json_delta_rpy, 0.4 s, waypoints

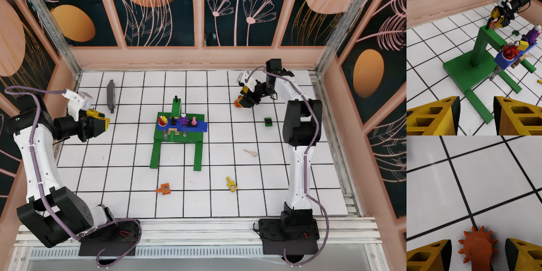R 539 -181 57, 25 65 -71, 94 -35 1, 47. L 281 290 283, 54 -70 -47, -68 -69 25, 29. Camera -167 -5 967, 49 -1 -87, -1 -100 1

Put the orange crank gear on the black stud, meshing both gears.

{"right": {"position": {"x": 0.1, "y": -0.4, "z": -0.6}, "rotation": {"roll": -0.2, "pitch": 0.0, "yaw": -0.1}, "grip": 0.47}, "left": {"position": {"x": 0.1, "y": -0.1, "z": 0.0}}}
